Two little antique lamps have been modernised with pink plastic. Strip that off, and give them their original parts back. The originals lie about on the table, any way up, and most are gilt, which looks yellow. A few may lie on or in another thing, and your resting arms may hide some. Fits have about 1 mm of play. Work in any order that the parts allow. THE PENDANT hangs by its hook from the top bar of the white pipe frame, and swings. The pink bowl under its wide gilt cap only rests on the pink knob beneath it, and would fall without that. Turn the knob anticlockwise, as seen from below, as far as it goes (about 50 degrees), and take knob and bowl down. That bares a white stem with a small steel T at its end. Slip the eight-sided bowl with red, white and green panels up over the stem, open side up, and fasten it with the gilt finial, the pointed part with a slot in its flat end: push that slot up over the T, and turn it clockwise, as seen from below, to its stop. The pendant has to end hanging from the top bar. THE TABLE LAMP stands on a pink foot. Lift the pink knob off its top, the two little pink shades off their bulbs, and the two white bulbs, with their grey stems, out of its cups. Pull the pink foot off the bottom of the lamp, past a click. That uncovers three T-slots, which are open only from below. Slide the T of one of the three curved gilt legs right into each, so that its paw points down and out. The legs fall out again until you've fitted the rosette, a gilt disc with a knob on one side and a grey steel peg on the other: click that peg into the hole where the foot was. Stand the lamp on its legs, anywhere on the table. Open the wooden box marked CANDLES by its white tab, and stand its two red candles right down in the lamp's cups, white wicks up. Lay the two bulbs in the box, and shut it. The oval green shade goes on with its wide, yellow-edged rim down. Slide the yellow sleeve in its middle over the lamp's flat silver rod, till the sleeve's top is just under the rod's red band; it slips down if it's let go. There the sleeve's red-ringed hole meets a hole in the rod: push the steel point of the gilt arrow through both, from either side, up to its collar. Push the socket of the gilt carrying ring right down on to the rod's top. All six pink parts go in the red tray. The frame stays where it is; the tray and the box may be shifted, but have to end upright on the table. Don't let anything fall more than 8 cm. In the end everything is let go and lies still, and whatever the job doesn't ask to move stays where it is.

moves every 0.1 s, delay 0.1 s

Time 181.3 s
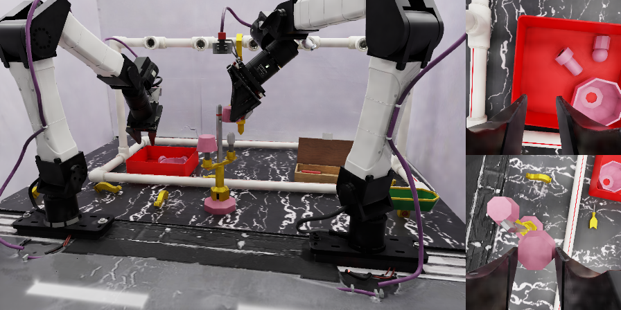C518 R497538448423564498497498600045 L431571504499573568600505497037

R505478493494501496490 L435483493507488494500
R505480494493501496490 L437484495507488494500
R501477505496504497490 L446491500505490495500
R497476516498507498490 L454496507503492496500
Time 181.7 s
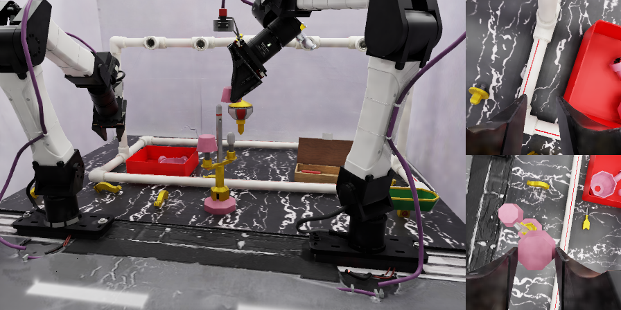C518 R497527447422563500497496600045 L407567501487570570599501517037

R488486535500512497490 L469499513501496497500
R482497551500517496490 L478500515500498497500
R470517562500520493490 L489495515
R459528569501522491490 L496487515505502498500
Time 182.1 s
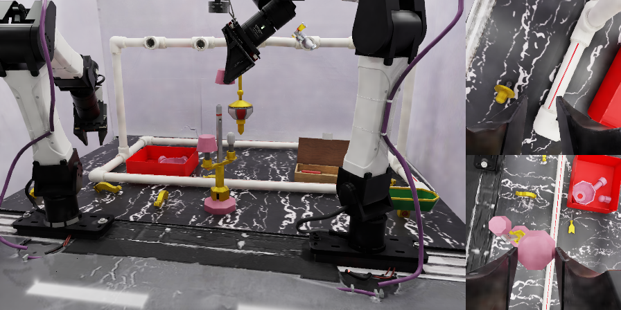C518 R493519453421561505501493600045 L396570500482573566596500526037

R450537566502522491490 L501483513506503499500
R446541562504522492490 L502483512506503499500
R448542561505524494490 L501484512506503499500
R449541562507525496490 L501484512506502499500
